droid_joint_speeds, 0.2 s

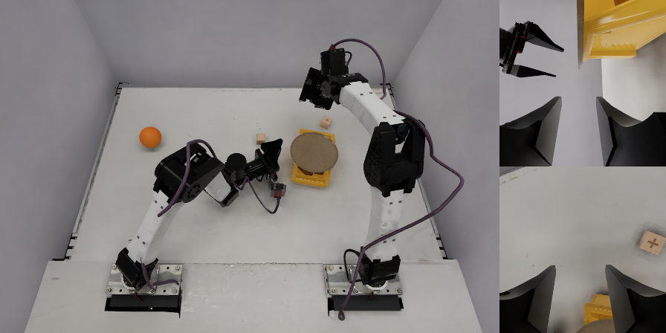R joints 10 124 106 -28 2 29, 551 -188 142, 67 11 -74, -16 -95 -28, 55. L joints -41 138 57 81 22 94, 402 -83 85, 47 -88 -2, -2 1 -100, 41. Camera -115 15 870, 49 0 -87, 0 -100 0

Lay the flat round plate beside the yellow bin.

[0.00, 0.00, 0.00, 0.00, 0.00, 0.00, 0.39, -0.01, 0.00, 0.00, -0.02, -0.02, -0.01, 0.56]
